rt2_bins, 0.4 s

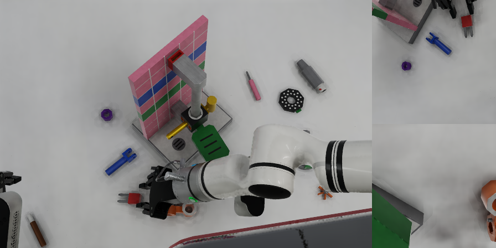R 275 102 30, 15 54 -83, -97 26 -1, 29. L 290 301 143, 43 -18 -88, -86 23 -46, 30. Camera 100 55 831, 35 -6 -93, -16 -99 0

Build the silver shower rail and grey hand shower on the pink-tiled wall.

0 129 130 125 128 128 128 139 128 128 128 128 128 128 128
